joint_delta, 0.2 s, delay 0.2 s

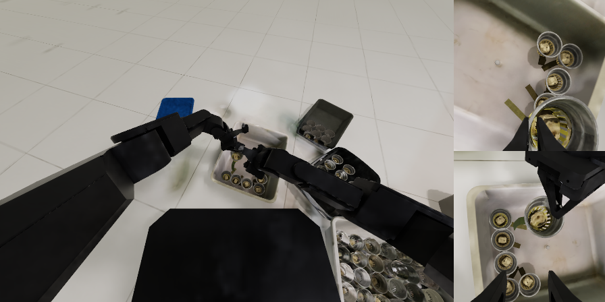R joints -20 30 58 -106 -18 3 59, 465 -56 327, 44 34 -83, 84 -48 25, 33. L joints 50 -5 -70 31 39 -57 -31, 567 -20 242, -16 -53 -83, -97 -8 23, 7. Torso joints 296. Base. Camera 219 26 831, 50 0 -87, 0 -100 0

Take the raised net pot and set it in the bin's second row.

R585524432469499391514501 L419462555628531695443493
